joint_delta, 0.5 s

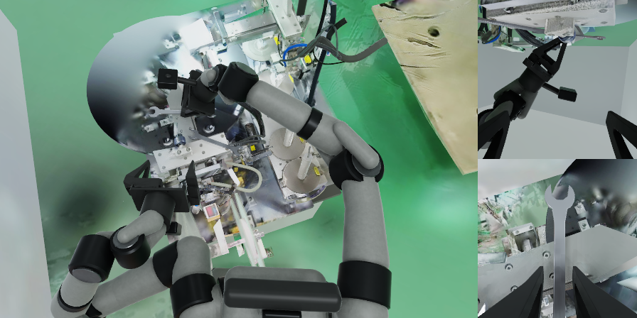R joints -85 1 -47 -80 35 61 -59, 438 217 465, -5 57 -82, 100 4 -3, 26. L joints 24 71 126 -141 33 -59 -91, 242 215 575, 93 -4 -37, 1 100 -7, 89. Camera -38 58 1284, 39 3 -92, 3 -100 -1

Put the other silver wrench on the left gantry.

R458601569465531494421500
